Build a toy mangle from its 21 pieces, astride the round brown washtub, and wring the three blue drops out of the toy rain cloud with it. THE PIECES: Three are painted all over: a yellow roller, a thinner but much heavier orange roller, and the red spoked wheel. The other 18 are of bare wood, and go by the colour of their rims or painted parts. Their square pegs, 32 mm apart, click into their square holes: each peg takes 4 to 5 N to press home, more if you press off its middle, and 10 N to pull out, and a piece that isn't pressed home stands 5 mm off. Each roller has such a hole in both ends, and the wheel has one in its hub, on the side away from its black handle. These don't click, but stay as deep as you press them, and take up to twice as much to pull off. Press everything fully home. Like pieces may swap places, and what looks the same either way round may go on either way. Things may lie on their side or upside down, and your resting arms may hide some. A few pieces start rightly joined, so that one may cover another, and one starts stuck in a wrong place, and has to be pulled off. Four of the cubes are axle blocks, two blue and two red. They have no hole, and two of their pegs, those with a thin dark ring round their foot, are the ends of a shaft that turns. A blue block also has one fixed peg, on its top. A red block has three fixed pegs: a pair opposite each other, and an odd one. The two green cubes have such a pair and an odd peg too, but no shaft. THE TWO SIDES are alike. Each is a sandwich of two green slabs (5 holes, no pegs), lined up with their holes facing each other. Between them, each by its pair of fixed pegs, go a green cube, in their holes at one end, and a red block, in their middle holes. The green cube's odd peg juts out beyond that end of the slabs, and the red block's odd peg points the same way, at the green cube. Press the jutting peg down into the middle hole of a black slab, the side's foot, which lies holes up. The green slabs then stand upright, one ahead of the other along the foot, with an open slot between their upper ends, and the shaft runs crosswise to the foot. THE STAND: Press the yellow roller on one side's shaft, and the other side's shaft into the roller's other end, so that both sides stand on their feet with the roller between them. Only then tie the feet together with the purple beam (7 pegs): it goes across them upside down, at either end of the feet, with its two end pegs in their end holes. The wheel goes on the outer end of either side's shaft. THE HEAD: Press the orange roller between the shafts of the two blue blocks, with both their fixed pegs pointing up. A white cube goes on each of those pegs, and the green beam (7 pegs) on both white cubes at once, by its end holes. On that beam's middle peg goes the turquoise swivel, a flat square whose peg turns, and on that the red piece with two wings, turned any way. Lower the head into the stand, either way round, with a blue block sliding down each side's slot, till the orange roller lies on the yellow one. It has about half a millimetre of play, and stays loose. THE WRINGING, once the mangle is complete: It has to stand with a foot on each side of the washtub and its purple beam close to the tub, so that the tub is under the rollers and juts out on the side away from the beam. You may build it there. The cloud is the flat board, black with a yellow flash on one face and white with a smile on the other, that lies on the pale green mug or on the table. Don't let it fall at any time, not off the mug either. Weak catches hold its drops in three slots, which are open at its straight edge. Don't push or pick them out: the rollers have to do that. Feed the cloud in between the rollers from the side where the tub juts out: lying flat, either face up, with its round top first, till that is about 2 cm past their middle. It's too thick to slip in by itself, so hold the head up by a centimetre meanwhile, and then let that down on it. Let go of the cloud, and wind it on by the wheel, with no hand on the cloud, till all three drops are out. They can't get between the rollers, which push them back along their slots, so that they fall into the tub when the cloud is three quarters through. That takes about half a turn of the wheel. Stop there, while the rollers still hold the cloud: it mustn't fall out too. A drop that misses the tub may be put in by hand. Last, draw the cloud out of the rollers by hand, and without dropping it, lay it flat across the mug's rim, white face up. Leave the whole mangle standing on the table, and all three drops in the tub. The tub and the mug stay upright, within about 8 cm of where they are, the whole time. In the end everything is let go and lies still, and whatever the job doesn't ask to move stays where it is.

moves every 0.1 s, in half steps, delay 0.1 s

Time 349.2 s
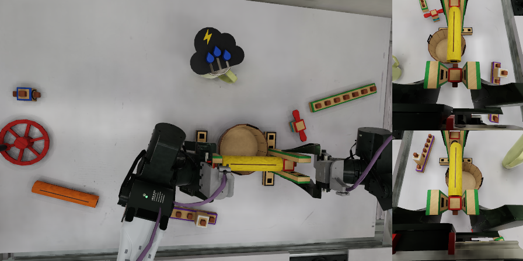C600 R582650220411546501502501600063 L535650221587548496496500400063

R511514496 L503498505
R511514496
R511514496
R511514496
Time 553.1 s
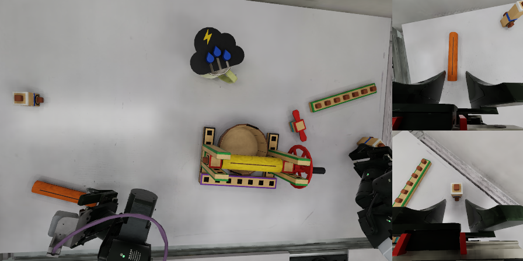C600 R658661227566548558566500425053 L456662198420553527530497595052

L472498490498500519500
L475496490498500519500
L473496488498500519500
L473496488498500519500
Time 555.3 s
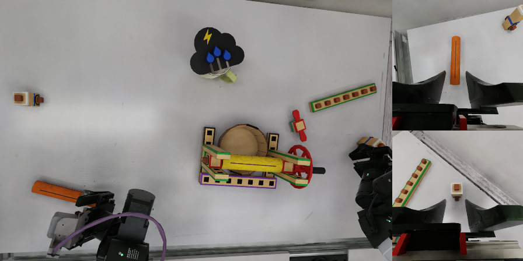C600 R658661227566548558566500425053 L453662197417549526529500596052

L493498499
L494498501
L496498499
L496498499
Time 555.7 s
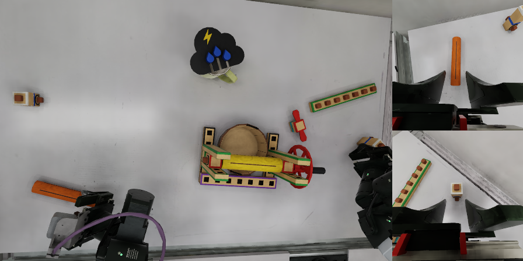C600 R658661227566548558566500425053 L453662197416548525529500596052

L497498500
L497498500
L496498502
L496498502
L496498502
L496498502
L497498500
L497498500
R504502501 L494500501
R506506502 L493500502
R512512507 L489504504
R518520510 L487506503
R524526512 L485510503
R524524515 L485510503
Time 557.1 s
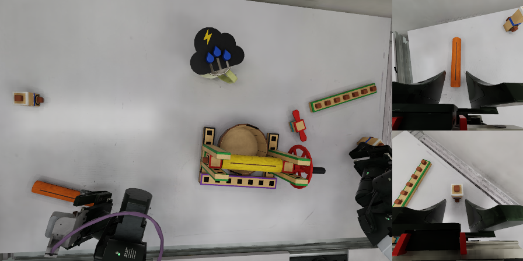C600 R659663227566548558566501425053 L452662197416548525529500596052

R523520519 L485510506
R523516522501496498500 L485510506
R522514526 L486510507
R521510528504496498500 L486512507
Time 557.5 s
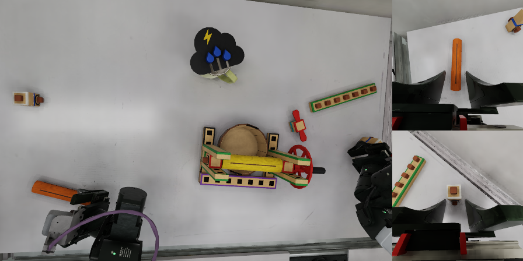C600 R662668228566549557566499425053 L450664197416548525529500596052

R517504527506498499500 L488512505
R514498527507498498500 L486512507
R513492526507498498500 L488512505
R512490523507498498500 L486514507
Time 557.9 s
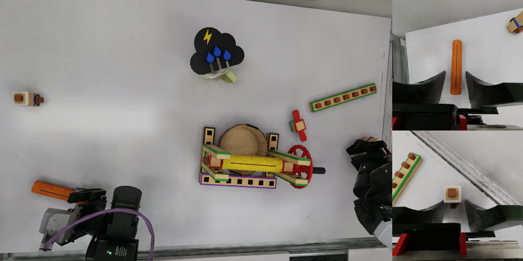C600 R664671229566549557566499425053 L448665198416548525529501596052

R512488520 L489514507
R510488519 L489516507
R509490518 L491516508
R507490516 L491516508
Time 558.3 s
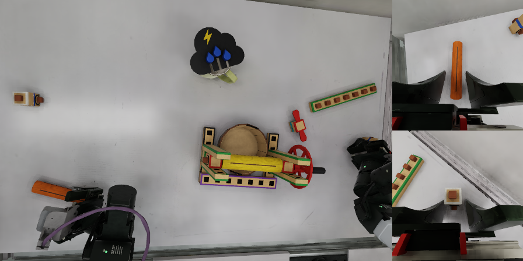C600 R664671230565548558567500425053 L446667198415547525528501596052

R507490516 L491516508
R507490516 L491516508
R509490515 L494514508
R507490516 L496514507
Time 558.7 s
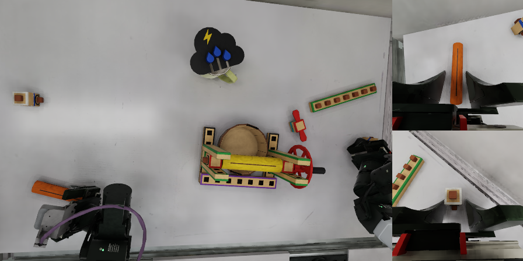C600 R664671230565548558567500426053 L444668198415546524528502596052

R507490516 L499512507
R507490516 L502512507
R507490516 L502510504
R509490515 L505510504
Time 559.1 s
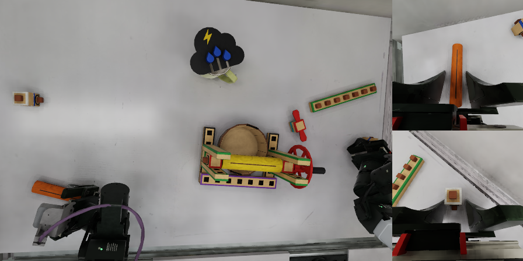C600 R664671230565548558567500426053 L443669199415546525528501596052

R509490515 L503510503
R507492511 L504510501
R504494508 L504510501
R504496508 L504510501
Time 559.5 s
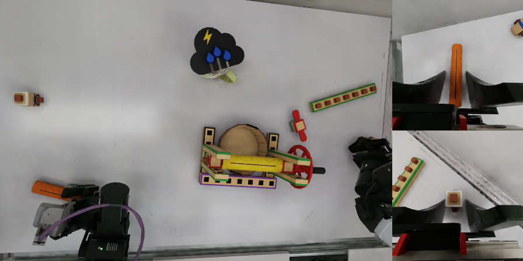C600 R665670231565548559567500426053 L443669199415546525529501596052

R504496508 L504510501
R504496508 L504510501
R504494508 L504510501
R504492508 L504510501
R502494507 L504510501
R502494507 L504508501
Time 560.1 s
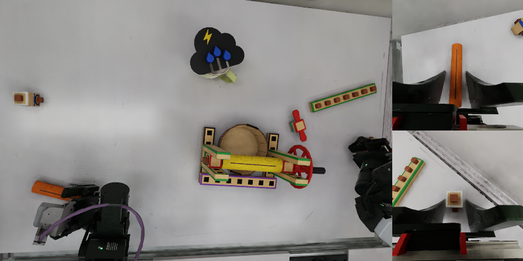C600 R665670231565548559567500426053 L443669199415546525529502596052

R501494506 L503504503
R502496504 L503502503
R502496504
R502496504
R502496504
R502496504
R502496504
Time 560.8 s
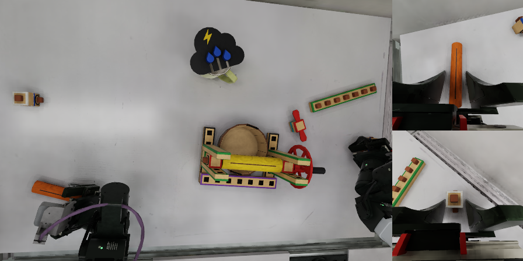C600 R665670231565548559567500426053 L443670199415547525529502596052

R502496504
hold
hold
hold
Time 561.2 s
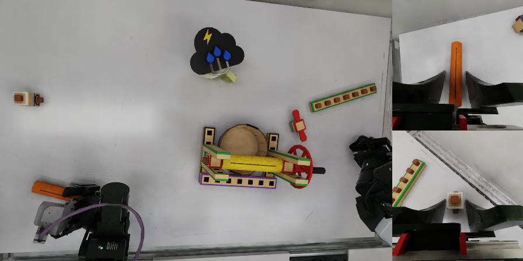C600 R665669232565547559567500426053 L443670199416547525529502596052

hold
R500500500500500500466 L499500502502500501465
R500500500500500500466 L499500502502500501465
R500500500500500500476 L500500500502500501476
R500500500500500500490 L498500499500500500488
